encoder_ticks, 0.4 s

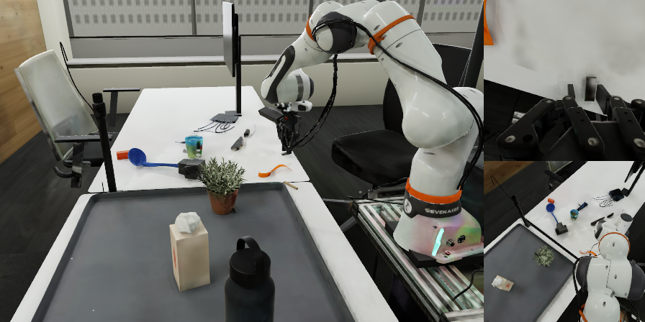R joints -56 43 -18 -97 19 136 78, 202 -638 17, -1 2 -100, 31 -95 -2, 34. Camera 550 759 593, -11 -91 -40, -99 12 0
1408,2539,1846,945,2268,3601,2940,34

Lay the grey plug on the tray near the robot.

1395,2556,1859,960,2268,3619,2941,33
